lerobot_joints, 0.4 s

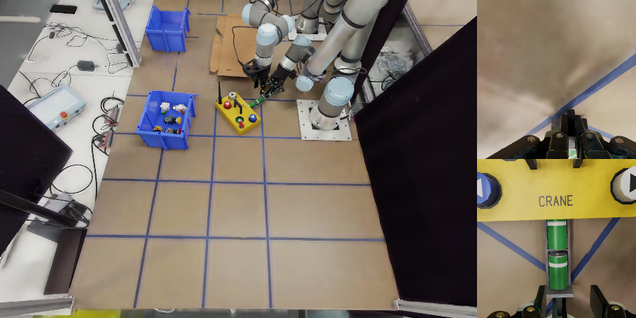R joints 142 -55 79 -115 -90 16, 337 261 102, -1 1 -100, 58 -81 -1, 46. L joints -116 -97 -158 4 121 122, 288 237 30, 45 35 -82, -60 80 0, 9. Camera 465 1133 1020, -3 -46 -89, -100 -1 3
{"right_j1.pos": 141.6, "right_j2.pos": -55.2, "right_j3.pos": 79.4, "right_j4.pos": -114.7, "right_j5.pos": -90.3, "right_j6.pos": 16.3, "right_grip.pos": 52, "left_j1.pos": -115.7, "left_j2.pos": -97.4, "left_j3.pos": -158.3, "left_j4.pos": 3.5, "left_j5.pos": 121.1, "left_j6.pos": 122.0, "left_grip.pos": 10}

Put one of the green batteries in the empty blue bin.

{"right_j1.pos": 142.1, "right_j2.pos": -54.8, "right_j3.pos": 80.0, "right_j4.pos": -115.6, "right_j5.pos": -90.2, "right_j6.pos": 16.3, "right_grip.pos": 52, "left_j1.pos": -116.5, "left_j2.pos": -97.1, "left_j3.pos": -158.4, "left_j4.pos": 2.6, "left_j5.pos": 121.4, "left_j6.pos": 121.0, "left_grip.pos": 0}
